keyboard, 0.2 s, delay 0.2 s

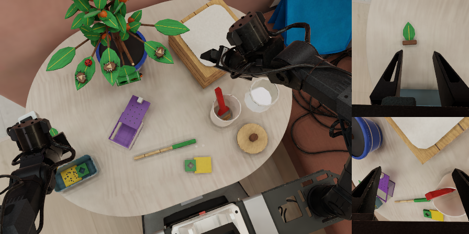R 110 729 295, -40 86 33, 87 47 -16, 90. L -319 837 125, -22 87 44, 88 -2 47, 42. Camera 910, 0 98 22, 100 0 0

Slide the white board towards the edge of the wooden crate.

R> d5 f22 w23 k5 e13 l1 z10 L> d1 w1 x1
